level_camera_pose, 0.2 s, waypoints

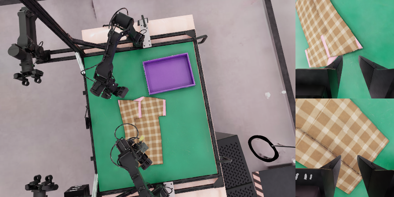R -53 1147 -172, 26 96 5, 68 -15 -72, 32. L -188 1133 156, 27 86 -44, -84 43 33, 31. Camera 1214, -1 99 12, 100 1 0
R487787207526596505568485428032 L453783289527586456416543533031

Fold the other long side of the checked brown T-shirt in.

R488787210526596506572484432032 L453783289530585457412543522032
